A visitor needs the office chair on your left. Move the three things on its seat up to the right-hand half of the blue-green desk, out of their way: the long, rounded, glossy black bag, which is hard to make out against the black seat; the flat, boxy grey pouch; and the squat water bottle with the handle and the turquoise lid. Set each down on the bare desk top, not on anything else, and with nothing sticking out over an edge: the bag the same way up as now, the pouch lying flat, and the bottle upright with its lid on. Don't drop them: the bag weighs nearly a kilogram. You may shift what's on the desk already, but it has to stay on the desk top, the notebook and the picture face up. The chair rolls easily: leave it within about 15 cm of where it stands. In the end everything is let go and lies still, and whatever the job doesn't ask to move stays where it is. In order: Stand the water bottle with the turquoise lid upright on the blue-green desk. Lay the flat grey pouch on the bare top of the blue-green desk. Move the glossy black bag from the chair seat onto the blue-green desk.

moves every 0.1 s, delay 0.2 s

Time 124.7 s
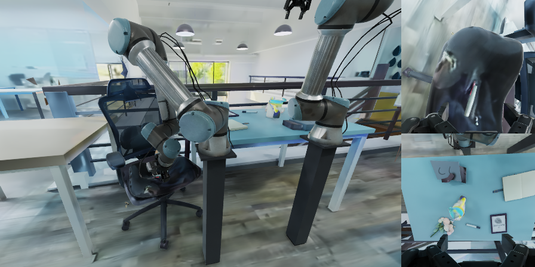C520 R640423536497596529402503481087 L441632445462574555457433560088

L503510485513497511500
L503511485514497511500
L503512484515497512500
L501510487512497510500
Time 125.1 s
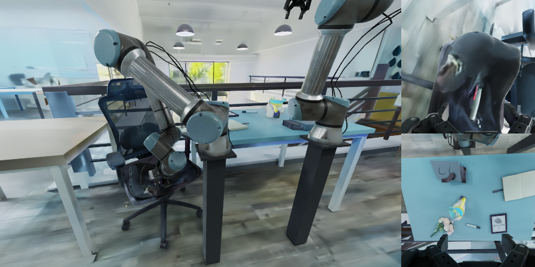C520 R640423536497596529402503481087 L442634441454564561462423551088

L501512487513497511500
L501513487514497512500
L501514487515497512500
L502515488518496514500
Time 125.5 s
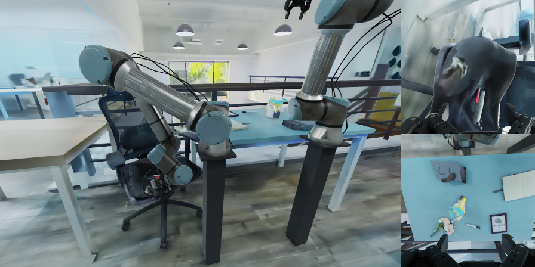C520 R640423536497596529402503481087 L443637437447552567467415541088

L502517489519496515500
L502515491517496513500
L502516494516499513500
L502518496515501512500
